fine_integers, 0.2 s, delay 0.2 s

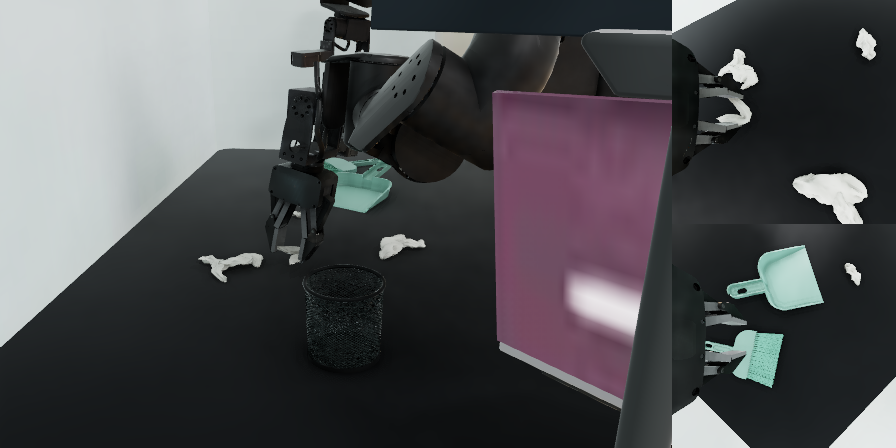R 287 -403 102, 6 6 -100, 69 -73 -1, 42. L 310 127 38, 19 3 -98, -92 36 -17, 39. Camera 162 1009 401, 9 -94 -34, -100 -10 0
28685,-40291,10199,-28844,-11445,-1163,4181,31034,12747,3822,-16826,24361,-1234,3894

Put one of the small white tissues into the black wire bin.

28689,-40296,10186,-28852,-11434,-1165,4166,30443,11593,4663,-17184,22637,-1947,0
